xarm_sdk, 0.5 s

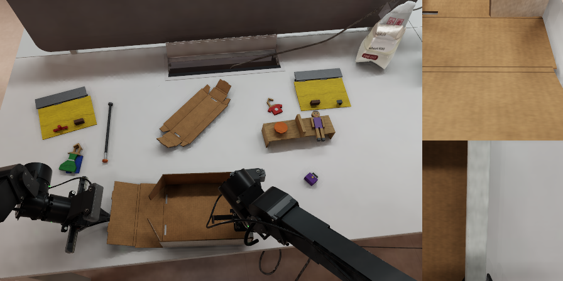R 350 -93 44, 28 -2 -96, -4 -100 0, 8. L 374 237 34, -4 -76 -65, -100 5 1, 0. Camera 155 7 756, 50 -3 -87, -8 -100 0
right.set_servo_cartesian([350.2, -92.8, 44.5, 179.7, -16.4, -2.1])
right.set_gripper_position(82)
left.set_servo_cartesian([374.4, 237.3, 34.3, 179.5, -49.7, -92.6])
left.set_gripper_position(0)

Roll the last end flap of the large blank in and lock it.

right.set_servo_cartesian([346.8, -97.5, 41.5, 178.5, -15.8, -2.2])
right.set_gripper_position(0)
left.set_servo_cartesian([373.6, 186.8, 93.5, 179.7, -49.7, -92.3])
